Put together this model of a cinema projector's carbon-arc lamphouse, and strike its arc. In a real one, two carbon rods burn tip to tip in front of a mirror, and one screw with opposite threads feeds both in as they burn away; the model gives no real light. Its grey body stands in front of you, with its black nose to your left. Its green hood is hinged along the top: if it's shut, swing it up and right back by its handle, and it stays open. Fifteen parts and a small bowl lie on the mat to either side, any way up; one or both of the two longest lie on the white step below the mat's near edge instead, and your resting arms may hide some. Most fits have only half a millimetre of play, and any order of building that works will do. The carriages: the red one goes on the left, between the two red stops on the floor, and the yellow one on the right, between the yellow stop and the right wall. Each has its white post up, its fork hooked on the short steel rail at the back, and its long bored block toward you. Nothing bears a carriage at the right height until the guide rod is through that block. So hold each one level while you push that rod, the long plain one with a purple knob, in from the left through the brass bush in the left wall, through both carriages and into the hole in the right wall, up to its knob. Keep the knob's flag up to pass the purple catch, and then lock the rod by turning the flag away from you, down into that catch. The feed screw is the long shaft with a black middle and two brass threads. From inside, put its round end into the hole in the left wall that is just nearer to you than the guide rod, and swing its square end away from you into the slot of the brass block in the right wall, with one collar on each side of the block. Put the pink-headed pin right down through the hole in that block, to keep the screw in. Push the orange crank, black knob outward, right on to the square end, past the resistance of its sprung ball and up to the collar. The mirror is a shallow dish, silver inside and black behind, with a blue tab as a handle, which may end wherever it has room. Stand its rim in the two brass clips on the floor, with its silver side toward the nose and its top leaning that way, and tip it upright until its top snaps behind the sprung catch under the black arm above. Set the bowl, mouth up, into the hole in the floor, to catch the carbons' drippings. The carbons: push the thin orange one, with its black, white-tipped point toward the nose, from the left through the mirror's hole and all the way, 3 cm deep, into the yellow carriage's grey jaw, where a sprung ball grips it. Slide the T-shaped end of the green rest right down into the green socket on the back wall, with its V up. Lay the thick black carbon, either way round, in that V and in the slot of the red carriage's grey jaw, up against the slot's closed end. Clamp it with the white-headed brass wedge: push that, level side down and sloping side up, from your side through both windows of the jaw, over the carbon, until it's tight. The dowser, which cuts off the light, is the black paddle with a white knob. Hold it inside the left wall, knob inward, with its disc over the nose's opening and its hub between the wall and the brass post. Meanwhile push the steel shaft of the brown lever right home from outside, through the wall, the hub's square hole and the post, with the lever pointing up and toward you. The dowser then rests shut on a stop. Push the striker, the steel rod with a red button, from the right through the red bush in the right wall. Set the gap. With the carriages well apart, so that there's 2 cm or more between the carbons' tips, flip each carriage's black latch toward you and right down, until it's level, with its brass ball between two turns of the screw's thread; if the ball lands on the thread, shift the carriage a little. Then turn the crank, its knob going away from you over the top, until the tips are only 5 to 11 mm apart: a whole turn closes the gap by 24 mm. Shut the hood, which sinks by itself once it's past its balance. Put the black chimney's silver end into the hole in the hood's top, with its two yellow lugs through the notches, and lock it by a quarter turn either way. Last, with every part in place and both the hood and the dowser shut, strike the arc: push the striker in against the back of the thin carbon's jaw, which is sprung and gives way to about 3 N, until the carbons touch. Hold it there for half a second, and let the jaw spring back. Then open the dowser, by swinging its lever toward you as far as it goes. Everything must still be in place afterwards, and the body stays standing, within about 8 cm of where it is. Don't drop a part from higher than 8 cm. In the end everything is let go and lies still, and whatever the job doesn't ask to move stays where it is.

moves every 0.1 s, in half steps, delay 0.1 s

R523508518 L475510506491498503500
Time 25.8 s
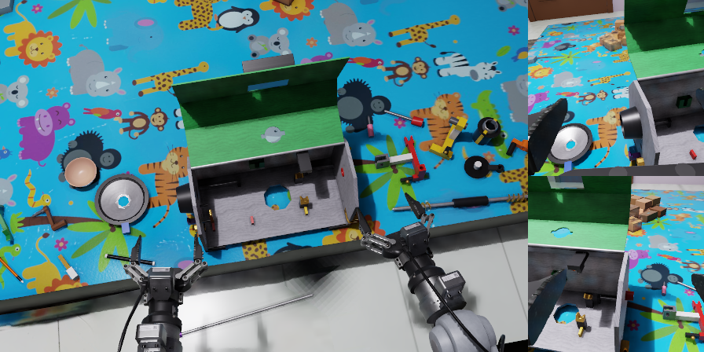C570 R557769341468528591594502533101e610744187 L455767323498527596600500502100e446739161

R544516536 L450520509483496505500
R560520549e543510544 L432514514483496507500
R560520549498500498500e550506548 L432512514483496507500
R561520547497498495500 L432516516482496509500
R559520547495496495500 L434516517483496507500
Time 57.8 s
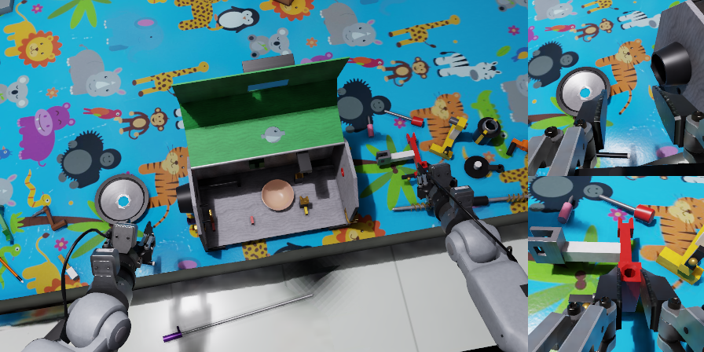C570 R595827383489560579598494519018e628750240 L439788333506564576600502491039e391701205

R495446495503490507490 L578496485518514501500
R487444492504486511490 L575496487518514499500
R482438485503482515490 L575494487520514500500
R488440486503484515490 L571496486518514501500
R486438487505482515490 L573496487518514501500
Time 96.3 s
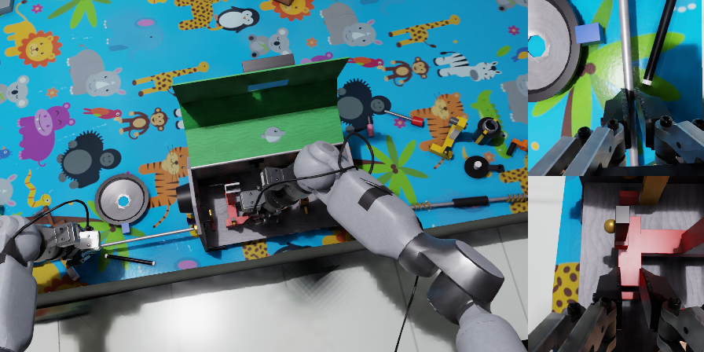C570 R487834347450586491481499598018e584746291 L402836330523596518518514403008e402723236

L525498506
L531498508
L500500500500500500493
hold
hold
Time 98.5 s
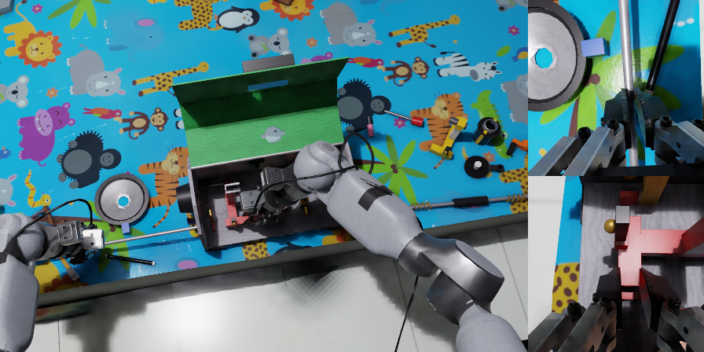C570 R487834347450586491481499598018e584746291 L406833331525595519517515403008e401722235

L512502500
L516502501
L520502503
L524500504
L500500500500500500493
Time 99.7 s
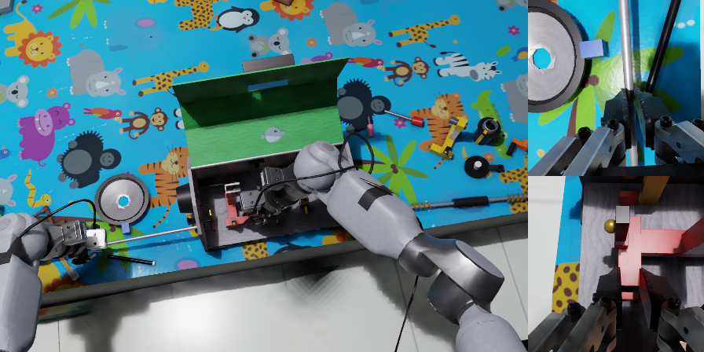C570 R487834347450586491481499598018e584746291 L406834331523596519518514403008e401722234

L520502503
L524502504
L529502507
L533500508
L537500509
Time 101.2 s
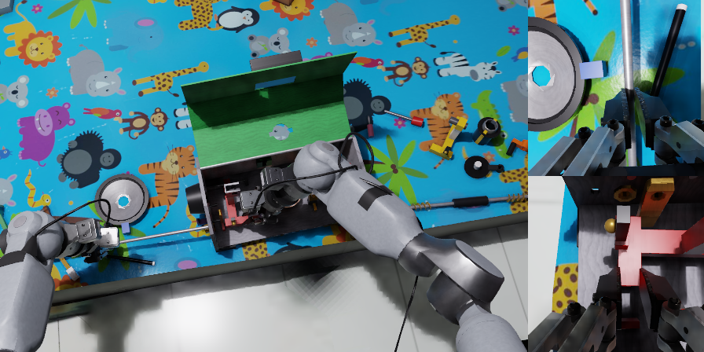C570 R487834347450586491481499598018e584746291 L412835332522596518518514403008e402723234

L541496509
L500500500500500500493
hold
L504500501
L506500501
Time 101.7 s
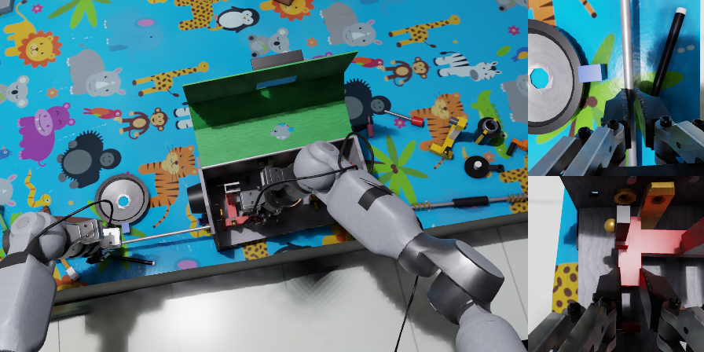C570 R487834347450586491481499598018e584746291 L413835332522596518519514403008e402723234

L506500501
L500500500
L494500499
L490498498
L486498498
L482498497
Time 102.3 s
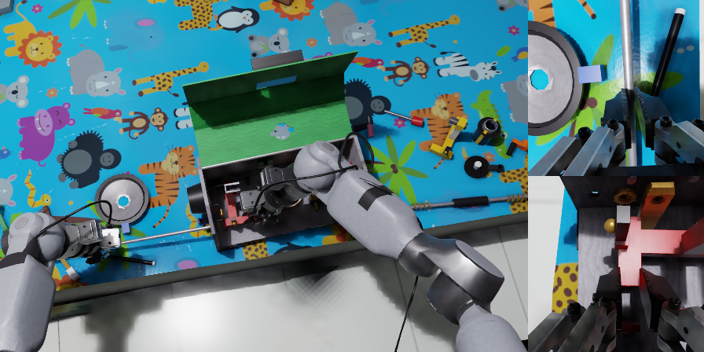C570 R487834347450586491481499598018e584746291 L413835332523596518518514403008e402723234

L476500496
L479498494
L481498493
L488496490500496500493
L494496487500496498493
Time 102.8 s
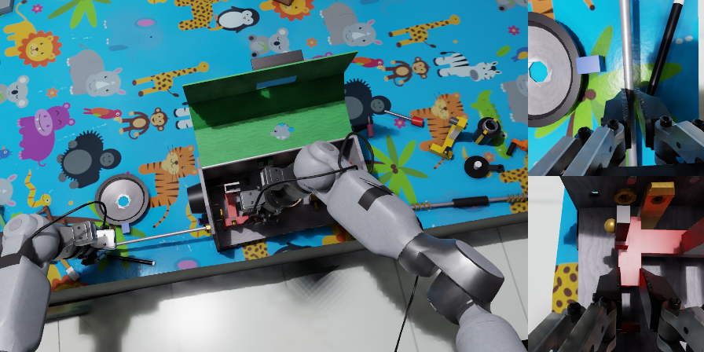C570 R487834347450586491481499598018e584746291 L410834331523595519519515403008e401723233

L495498483500496498493
L497498483500496498493
L496498489
L495500495
L494500499
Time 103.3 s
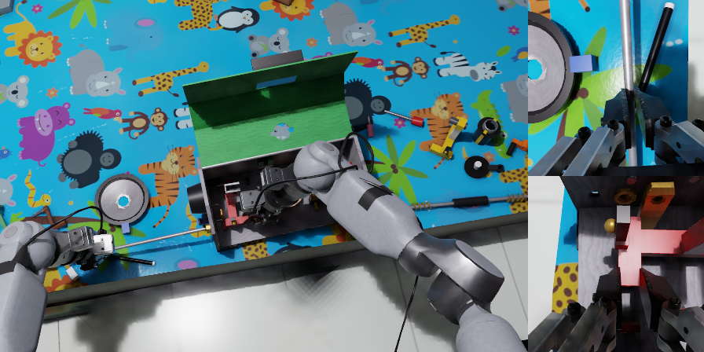C570 R487834347450586491481499598018e584746291 L411834328525595520521514403008e400722231

L494500497
L494500497
L494500497
L492500497
L492500499
L494500499
L496500499
L496500499
L494500499
L494500499
L496500499
L496500499
L494500499
L496500499
L496500499
L494500499
L496500499
L496500499
L494500499
L496500499
L496500499
L494500499
L490502498498498510493
L486502500497496518493
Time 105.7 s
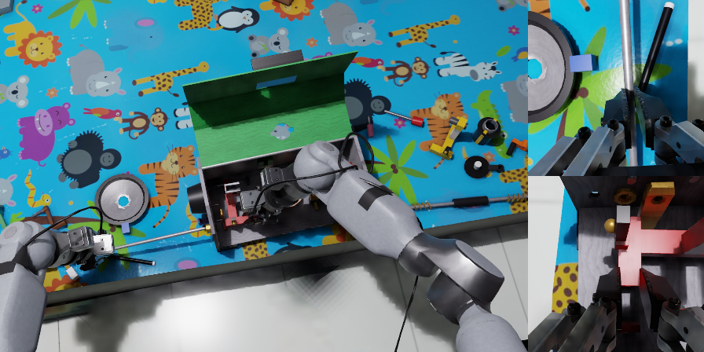C570 R487834347450586491481499598018e584746291 L410834328523595520522514404008e400722230

L496500499497498516493
L498500502500498514493
L498498502501500508493
L504498501
L502500500
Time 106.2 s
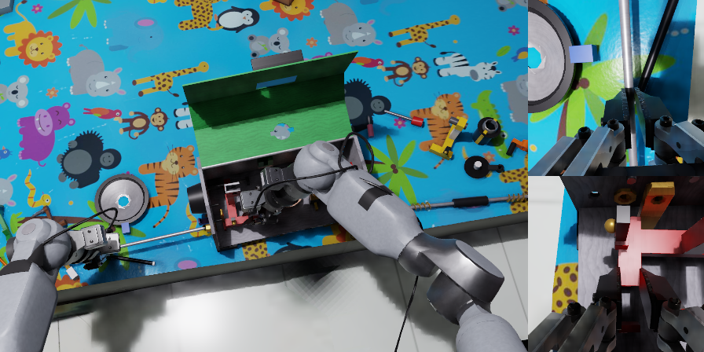C570 R487834347450586491481499598018e584746291 L409834329513597519523516404008e400722230

L504500501
L508500501
L512500502
L516500503
L522500504
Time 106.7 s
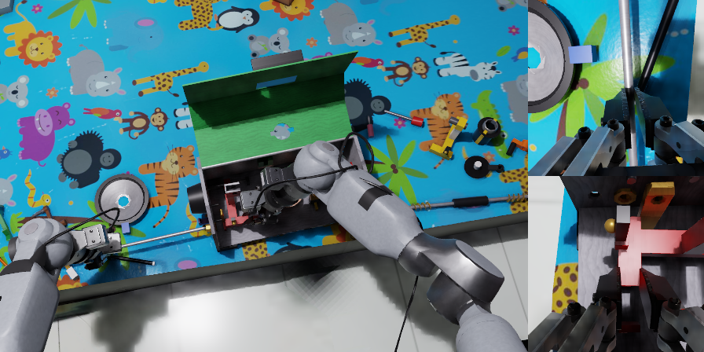C570 R487834347450586491481499598018e584746291 L409834328512598519523516404008e400722230

L523500506
L523498506
L517498505
L513500504
L513500504
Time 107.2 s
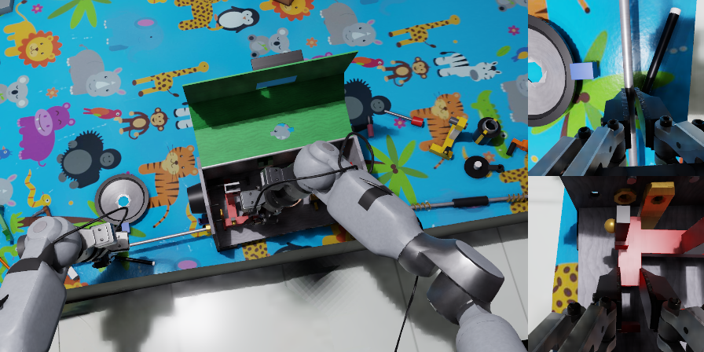C570 R487834347450586491481499598018e584746291 L415835330513597519522515404008e401723231

L512498502
L510498502
L511500504
L513500504
L513500504
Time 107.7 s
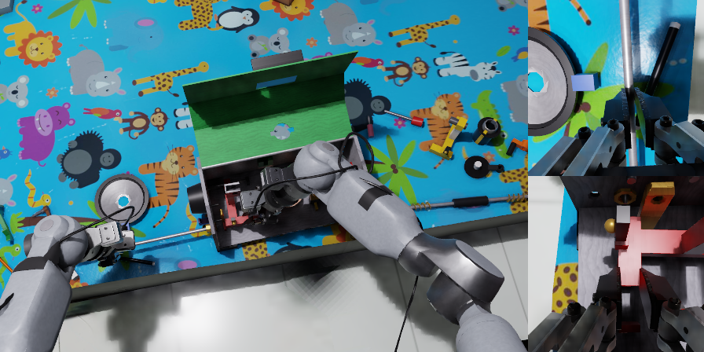C570 R487834347450586491481499598018e584746291 L418835330513597518522515404008e401723232

L511500504
L511500504
L509500504
L509498504
L511498504
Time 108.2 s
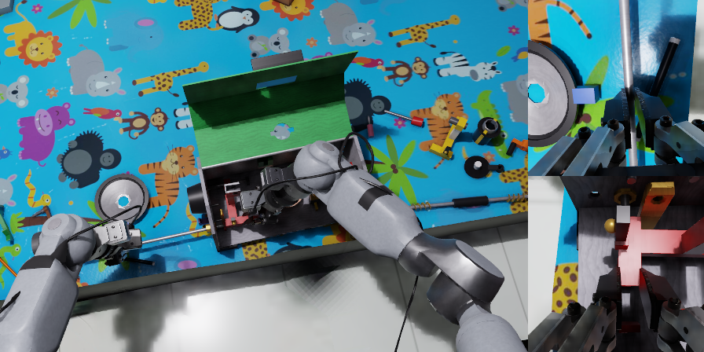C570 R487834347450586491481499598018e584746291 L420835331513597518523515404008e402724232

L511498504
L511500504
L515500505
L515498505
L513498506
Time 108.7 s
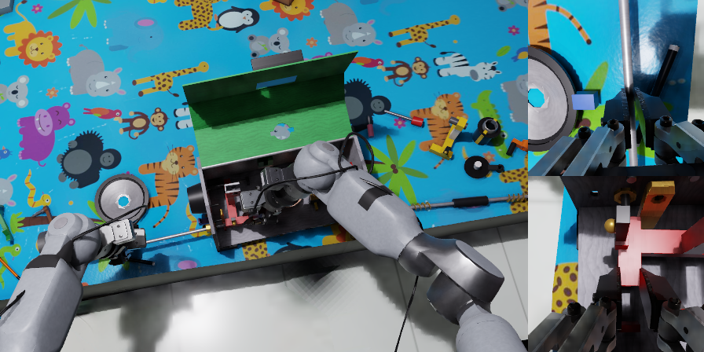C570 R487834347450586491481499598018e584746291 L422835331512598518523515404008e402724233

L511498506
L511498504
L511498504
L511498504
L511496506
L511496506
L500500500500500500493
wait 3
L504498503
L508502503500502498493
L509500506
L513500506
L515498507
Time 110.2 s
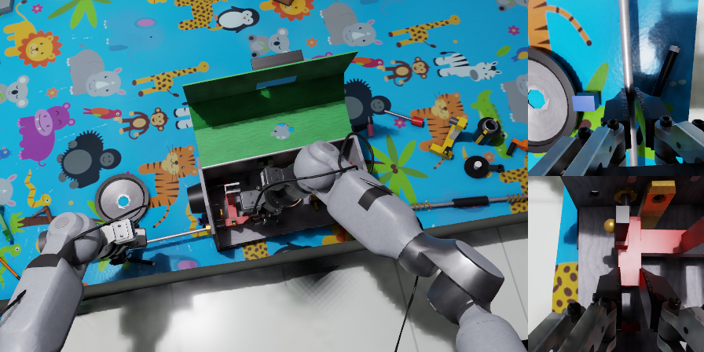C570 R487834347450586491481499598018e584746291 L422835331512598518523515404008e403725233

L515498507
L517496507
L519496507
L517494507
L517494507
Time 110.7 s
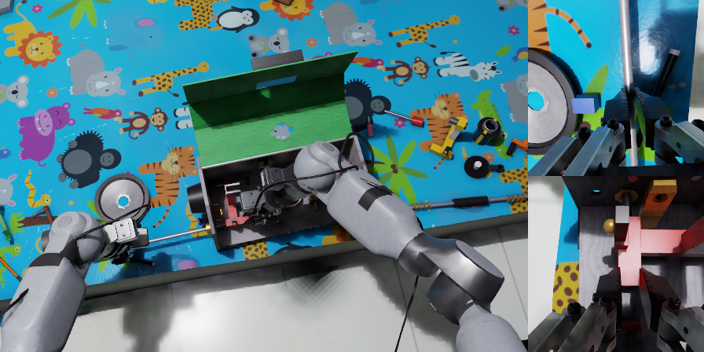C570 R487834347450586491481499598018e584746291 L423835331511598518523515404008e403725233

L515494507
L515494507
L515494507
L515498507
L517502507
L517500507
L500500500500500500493
L500500500500500500493
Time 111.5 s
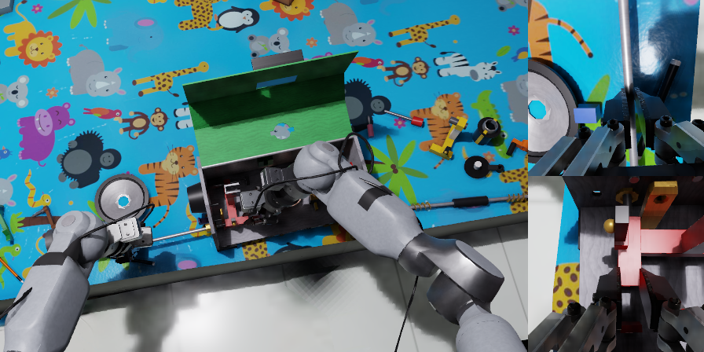C570 R487834347450586491481499598018e584746291 L426836332512598518522515404008e403726234

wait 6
L502498500
L504496501
L508496501
L512496502
L516496503
L517496505
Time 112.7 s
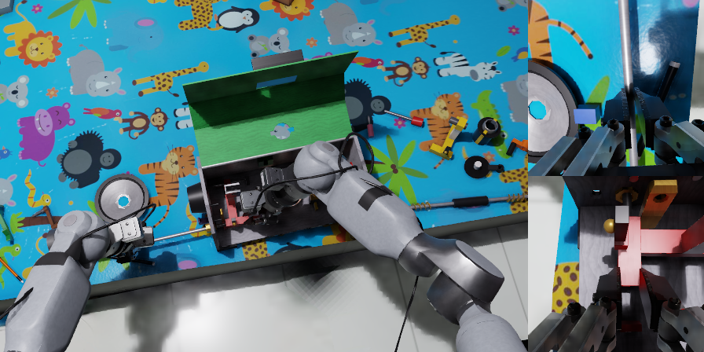C570 R487834347450586491481499598018e584746291 L426835332511598518523515404008e403726234

L521496506
L525496506
L529496507
L531496508
L500500500500500500493
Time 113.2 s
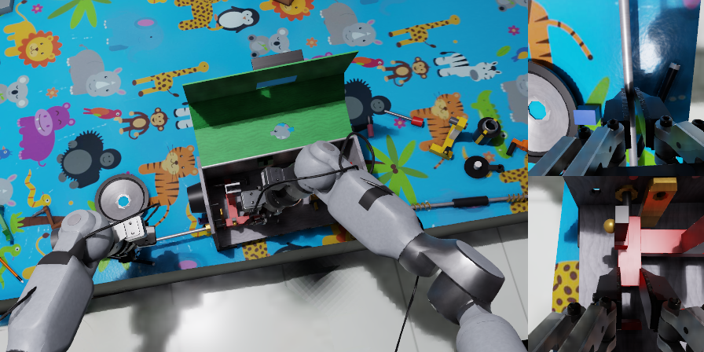C570 R488834347450586491481499598018e585746291 L427835332510598518524515404008e404726234

R496498497 L500500500
R496498497
R496498499
R496498499 L506498503500502498493
R496498499 L509498508501504494493
R496498499 L510500510
R496498499 L512502510
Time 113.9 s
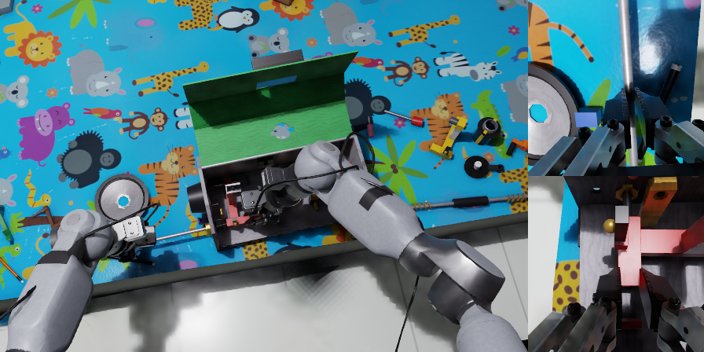C570 R488834347450586491481499598018e585746291 L427836333512598518522515404008e404726235

R496498499 L514502511
L515500509
L515496507
L517494507
L517494507
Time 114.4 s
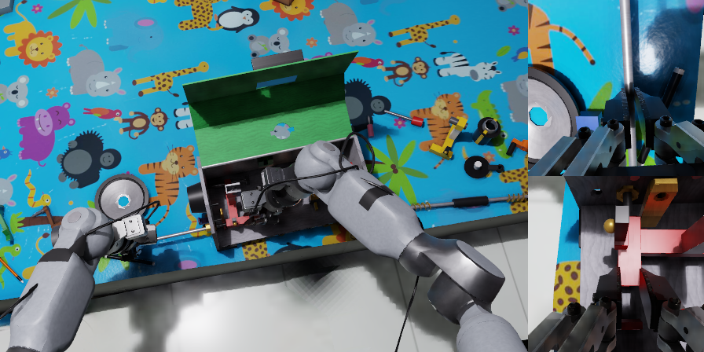C570 R488834347450586491481500598018e585746291 L428836333512598517523514404008e405727236

L515494507
L515494507
L515496507
L515498507
L513496506
L513496506
L513496506
L500500500500500500493
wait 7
R502500500
R508500501502498502490
R511500504
R500500500
R500500500
